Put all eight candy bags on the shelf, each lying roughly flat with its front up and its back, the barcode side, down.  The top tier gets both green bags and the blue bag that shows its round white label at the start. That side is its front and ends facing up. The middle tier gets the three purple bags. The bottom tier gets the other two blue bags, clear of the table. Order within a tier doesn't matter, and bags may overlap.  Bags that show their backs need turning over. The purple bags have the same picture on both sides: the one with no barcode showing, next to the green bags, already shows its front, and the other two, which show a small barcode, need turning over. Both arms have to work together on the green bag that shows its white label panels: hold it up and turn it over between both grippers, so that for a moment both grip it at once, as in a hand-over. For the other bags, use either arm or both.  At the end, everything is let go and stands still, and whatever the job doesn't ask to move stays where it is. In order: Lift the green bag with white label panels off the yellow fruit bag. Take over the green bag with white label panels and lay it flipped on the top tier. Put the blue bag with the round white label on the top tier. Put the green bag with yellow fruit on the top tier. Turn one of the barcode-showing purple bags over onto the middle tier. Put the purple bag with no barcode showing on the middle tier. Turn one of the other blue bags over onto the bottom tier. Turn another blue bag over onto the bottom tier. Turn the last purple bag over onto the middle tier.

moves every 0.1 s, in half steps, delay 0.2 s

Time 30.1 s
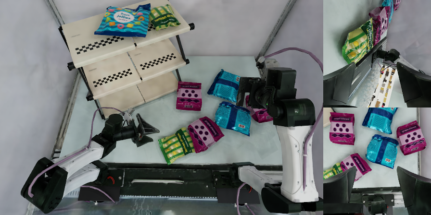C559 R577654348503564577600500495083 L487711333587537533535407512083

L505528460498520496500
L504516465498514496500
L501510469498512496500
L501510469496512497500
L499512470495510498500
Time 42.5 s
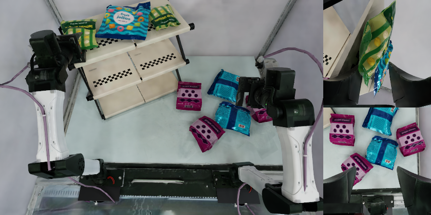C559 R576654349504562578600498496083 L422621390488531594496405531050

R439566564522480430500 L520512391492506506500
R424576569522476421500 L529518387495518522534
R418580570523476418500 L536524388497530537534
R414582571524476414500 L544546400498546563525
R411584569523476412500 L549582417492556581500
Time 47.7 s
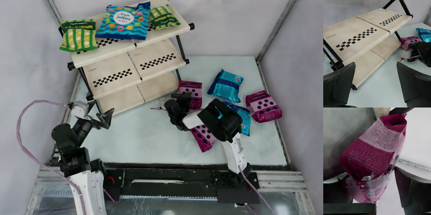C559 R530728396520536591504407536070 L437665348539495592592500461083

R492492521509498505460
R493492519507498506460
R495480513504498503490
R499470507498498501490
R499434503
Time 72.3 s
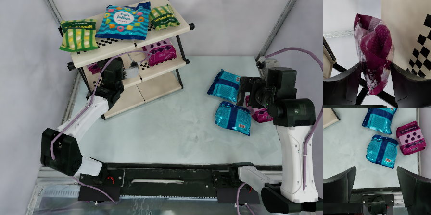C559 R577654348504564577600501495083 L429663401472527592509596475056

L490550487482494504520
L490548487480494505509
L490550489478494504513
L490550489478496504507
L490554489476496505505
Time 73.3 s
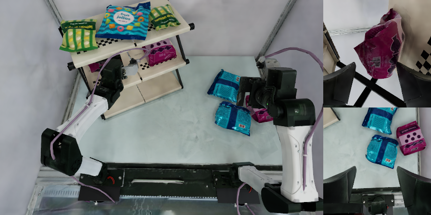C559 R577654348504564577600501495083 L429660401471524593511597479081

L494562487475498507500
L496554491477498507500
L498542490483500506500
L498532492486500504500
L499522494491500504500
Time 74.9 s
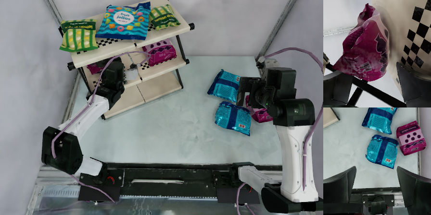C559 R578655349504564577600500495083 L427668399468532589510595469082

R521560501518488425500 L521508408496496497500
R524574500520486411500 L529508393498496492500
R520592500516484402500 L533506392507504472500
R520596500517486399500 L535504395512510455500
R516596501515488400500 L533504405521520426500
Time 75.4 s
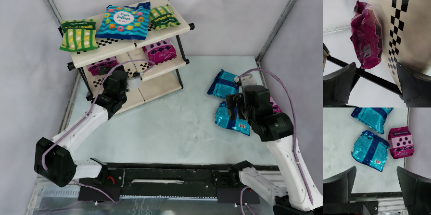C559 R576672347514559579594466509083 L432668386470533590510594468081

R511598499513488401500 L537502414524528405500
R508596498510488405500 L541500419522538383500
R505596497508488410500 L550478423525542369500
R505584497505490422500 L555460423520546360500
R503572496502492433500 L557456424514548356500
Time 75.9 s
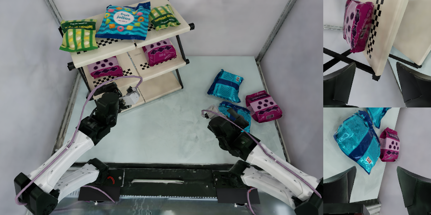C559 R575701344529548583555421526083 L437672367497533594545585472082

R505540497504496452500 L558454426508550362500
R505522497503498463500 L560454425504554368500
R506500499508500479500 L550454437505548389500
R506486499509502487500 L540452444508542408500
R506482499508502489500 L523446465514528440500
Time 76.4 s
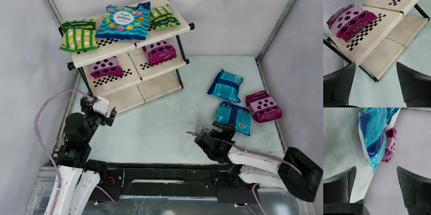C559 R575719343538543582521410538083 L436671353529513595590529468082

R508480498508502489500 L506446480519514465500
R508482498508502489500 L508446489520510486500
R508482498508502489500 L514450493520510495500
R508484498506502490500 L515450495521508501500
R508488498503502492500 L511452495521506503500
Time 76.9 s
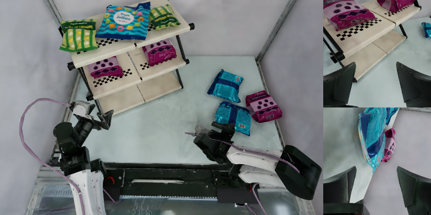C559 R574718343538541583519409536083 L435671349535503594594495465082

R508494498502502495500 L507452497520504506500
R505498497 L507454497520504506500
R504500498 L504456498520502506500
L504462498516502506500
L502470499512502503500
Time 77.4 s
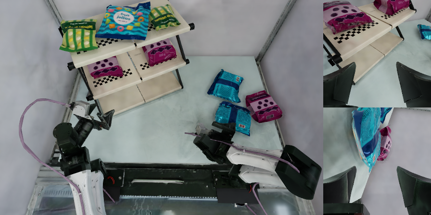C559 R575717343540537584517407533083 L436669349538500593593496463082

L502482499507500501500
L499488498
L497494499
L497496499
hold
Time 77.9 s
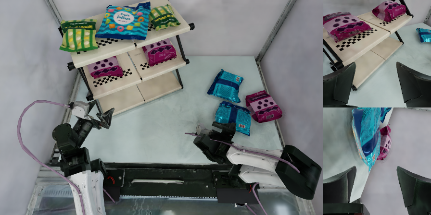C559 R576717343541537584516407533083 L437665349539495592592500461082

L497496499
hold
hold
hold
L498504501
L500504500
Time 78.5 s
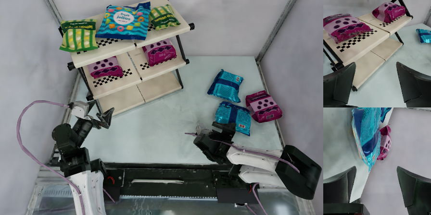C559 R576717343541537584516407533083 L437664348539494592592500461082

L500504500
L500504500
R493508508503500505500 L498504501
R486516518507500510500
R484536523508500512500
R484550527508500512500
R487548528505498511500
R485536534505494511500
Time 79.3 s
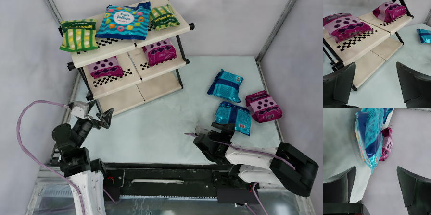C559 R576720344541536584516407533083 L436664348538494592592500461082

R486514546507492510500
R491502557507490510500
R498494565506490508500
R502494565506490508500
R502496565503488507500
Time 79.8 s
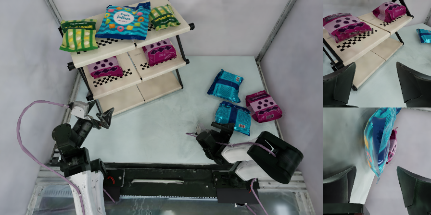C559 R578726348542536583514407533083 L436665348538494592592500461082

R501498564503488507500
R503500563503488507500
R503500563503488505500
R504502565501490506500
R502504565502490508500
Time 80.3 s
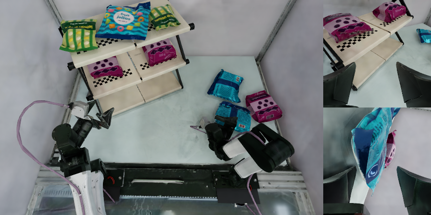C559 R584726357544536582514407533083 L436665348538494592592500461082

R498502556502490510500
R493500547504492509500
R488500536507492510460
R488500535511494508460
R487496533517494508460
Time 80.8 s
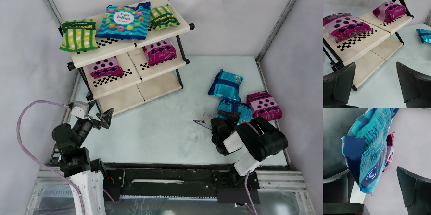C559 R588727363545537582514407534077 L436665348538494592592500461082

R488484535523498507460
R489488529520496504460
R491496524514496502460
R491494522512496503460
R491494519511496504460
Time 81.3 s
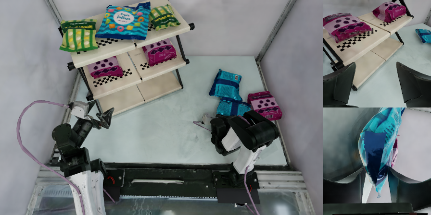C559 R588731364544536582514407534043 L436665348538494592592500461082

R494494505496496500490
R498494492484496494490
R498458486481496493490
R497426484486498493490
R492400502504498500490
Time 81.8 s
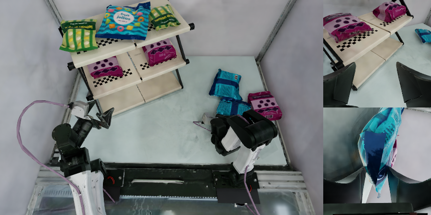C559 R588730364544537582513407535043 L436665348538495592592500461082

R484384523526500508490
R483410534527502510490
R485434534524502509490
R486446531521502508490
R488448530524504509490
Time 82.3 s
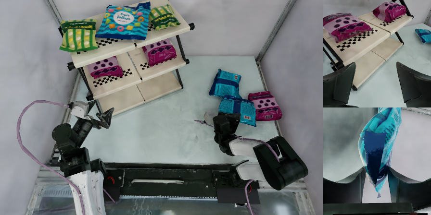C559 R588719361542540581511409539043 L436665348538495592592500461082

R485444534527502510490
R486440535529504511490
R486442535529504511490
R490450527527504510490
R496464515521504508490
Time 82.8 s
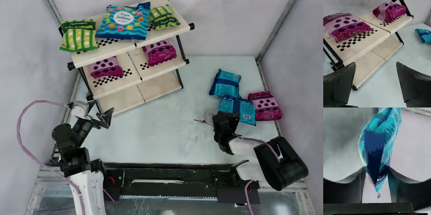C559 R587718362542540581511409540043 L436665348538495592592500461082

R503478505515504504490
R504488503508504503490
R503496501
hold
hold
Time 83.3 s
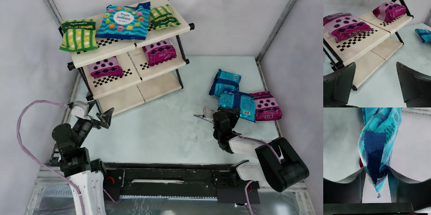C559 R586713365542533584515406530043 L436665348538495592592500461082

hold
R496518486491502509490
R493532475483506519490
R472530460477512544490
R455526451473516564490
R425510445468526588490
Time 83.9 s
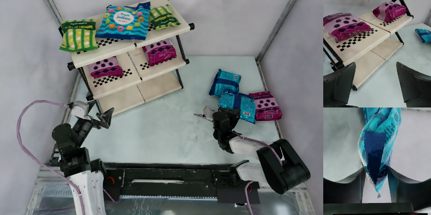C559 R586713364542536583521407530043 L436665348538495592592500461082

R408504435463534604490
R393500429454542610490
R390496421446550611490
R391496419438558602490
R391494419432564596490
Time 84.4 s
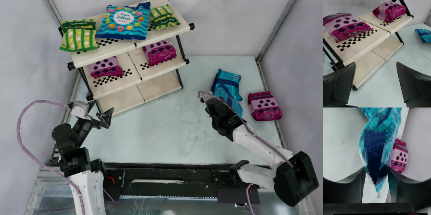C559 R569702363525558578573436524043 L436665348538495592592500461082

R389490428437568587490
R388484436445570581490
R382476452469570579490
R376470466488570578490
R368464469510564586490
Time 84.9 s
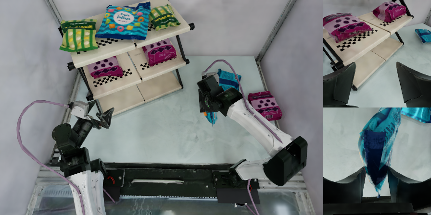C559 R546691361506580560600494499043 L436665348538495592592500461082

R364456478524558593490
R382466480529550586490
R404474483530542579490
R439498482518528551490
R463516482507516530490
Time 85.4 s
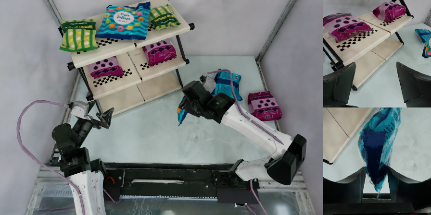C559 R520683357485570570585545473043 L436665348538495592592500461082

R484520490502510514490
R497518493499506507490
R504514494
R506510495
R507512492
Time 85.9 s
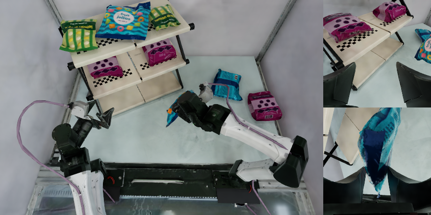C559 R512683354480562576573561470043 L436665348538495592592500461082

R507512492
R507512492
R504510494
R503508496
R503506496
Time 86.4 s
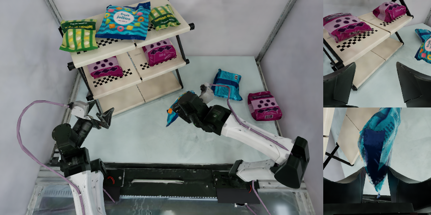C559 R513683354480561576572562469043 L436665348538495592592500461082

R501504497
R501504497
R501504497
R501504497
R501504497
R501504497
R501504497
R501504497
hold
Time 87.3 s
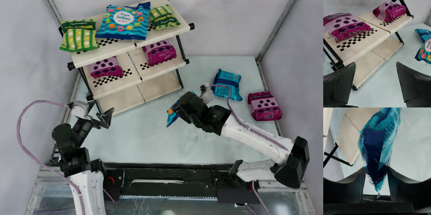C559 R513684354480562576573561469043 L436665348538495592592500461082

hold
hold
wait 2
R481486511509510515490
R463472524520522533490
R434458533534536559490
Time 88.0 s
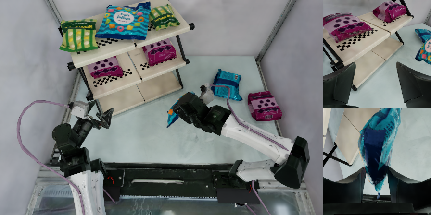C559 R513685354481562576573561469043 L436665348538495592592500461082

R412440544546548580490
R392450547558560590490
R377460549565568596490
R372484547562564586490
R378494542560554576490
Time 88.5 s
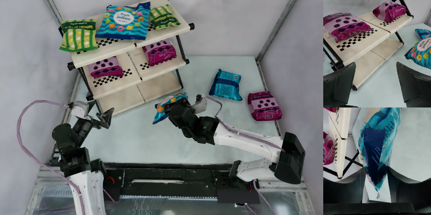C559 R499684355479542588548583472043 L436665348538495592592500461082

R391492549553538566490
R396484556547524557490
R385482576538502548490
R370480590533484542490
R366488609522466534490
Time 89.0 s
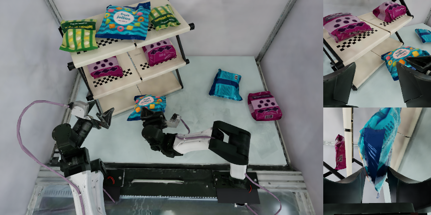C559 R474698361489512599521597490043 L436665348538495592592500461082

R366502625514454524490
R373508628510448517490
R372508622509446518490
R384508601508452516490
R398508583509456514490
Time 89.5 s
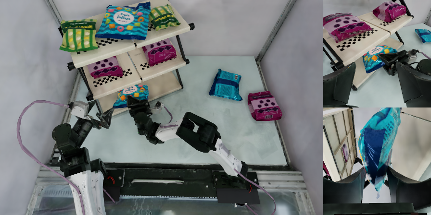C559 R453704384476502597507600500042 L436665348538495592592500461082

R424508555508466512490
R443502538509474514490
R464496517509482514490
R476486509509488515490
R483482506507490514490
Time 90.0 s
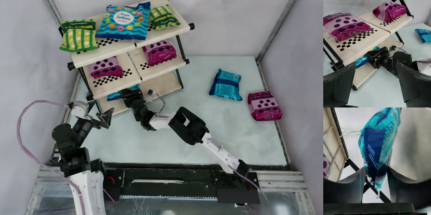C559 R441713400462501593505600501042 L436665348538495592592500461082

R486476507505492515490
R486492504490492507514
R488516503474492497511
R494536496450494484521
R502548490430494469510
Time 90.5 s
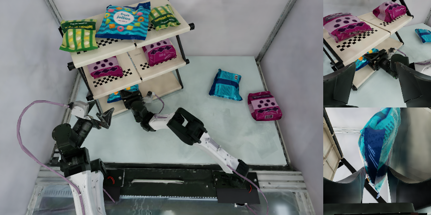C559 R441717400461503592505600499048 L436665348538495592592500461082

R497526495435492471527
R491502500448492478521
R491494500466492489514
R496502495474492492500
R501506493483492497500
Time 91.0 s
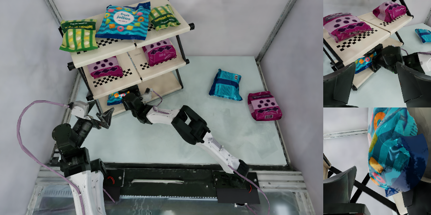C559 R439718401463530588514595473082 L436665348538495592592500461082

R501500497488494499500
R499496498490494498500
R501496497490494498500
R501496497492494497500
R501496497495494498500
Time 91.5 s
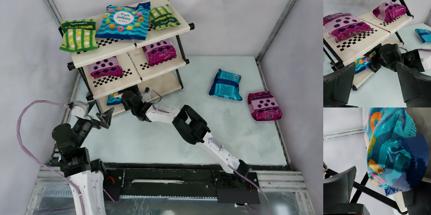C559 R438719401463536585515593467083 L436665348538495592592500461082

R498494496
R496494497
R497494499
R499494503
R501494502
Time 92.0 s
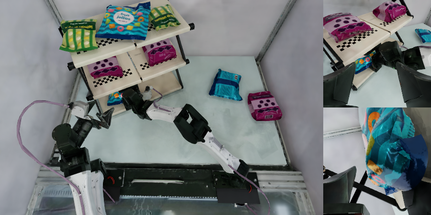C559 R439719400461540583517592464083 L436665348538495592592500461082

R498494501
R506500489497502499500
R514506478492502497500
R533512447481504491500
R547520416473504489500
R555524392467502482500
R556528379466498479500
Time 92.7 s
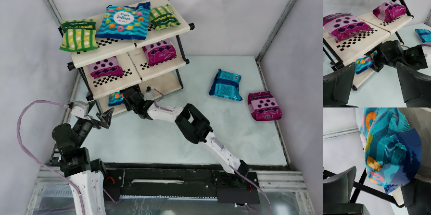C559 R442720398463545581520589459083 L436665348538495592592500461082

R580538394468490464460
R615560411467482449460
R658582441467474434460
R687588461468468422460
R704582479468464422460
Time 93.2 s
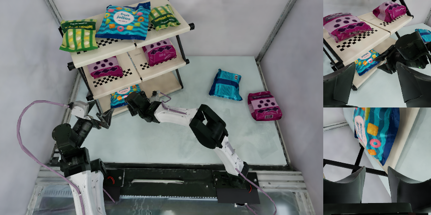C559 R453712380464560572530580449042 L436665348538495592592500461082

R709574479468460422477
R704570473468456427500
R699570468467452429500
R699570468468448431500
R698570471467448434500
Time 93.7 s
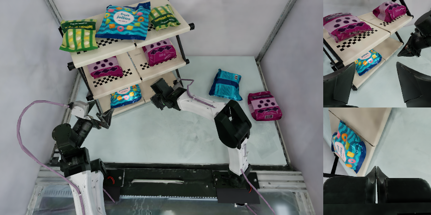C559 R487711382476577559561559448000 L436665348538495592592500461082

R698566469466446437500
R692564467463444440500
R690560468464446446500
R688556471464446453500
R684546478468450460500
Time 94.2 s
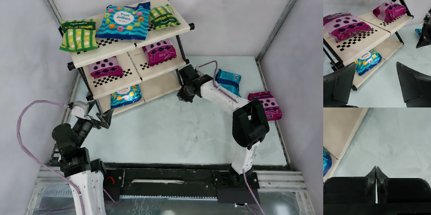C559 R522711385489587548585533460000 L436665348538495592592500461082

R679540480473454466500
R675534482477456469500
R673530483478458473500
R669530487480460476500
R665532493479464479500
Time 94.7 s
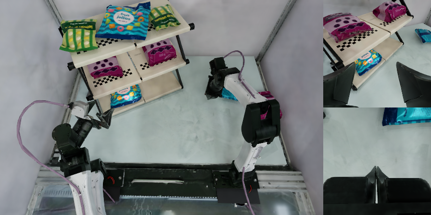C559 R558712387498592539596512475000 L436665348538495592592500461082

R631548502485472483500
R602572510488480488500
R552618502484486494500
R518650500484490499500
R503662492478494501500
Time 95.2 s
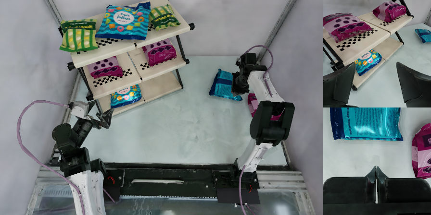C559 R588710390506591540599501484000 L436665348538495592592500461082

R500654491475496503500
R514618507479500503500
R523594516483502501500
R542570520487506501500
R559554527496510500500
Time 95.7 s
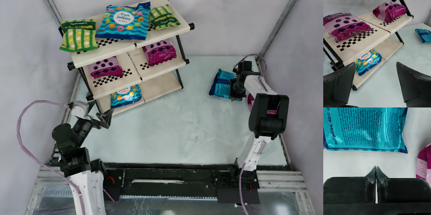C559 R590726392505593536599501486000 L436665348538495592592500461082

R568552523497512499500
R568556519496514500500
R560562525496510500500
R554564534497508499500
R547564538499506498500
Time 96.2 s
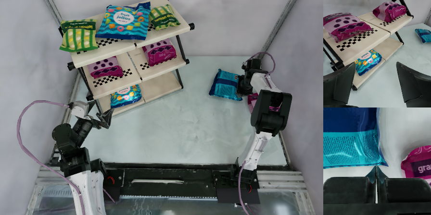C559 R602726399509591541597501477000 L436665348538495592592500461082

R544564541499506498500
R539552526494504501500
R534540511487504501500
R525506484480504505500
R515480457472504506500
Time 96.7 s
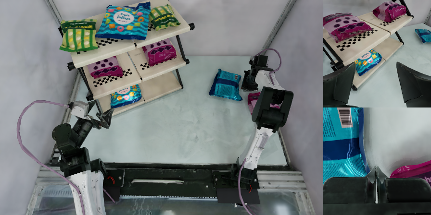C559 R611725409513587548596501471000 L436665348538495592592500461082

R513456463476504505500
R516438473484504503500
R511468477486502502500
R505504473484500503500
R498542468480500505500
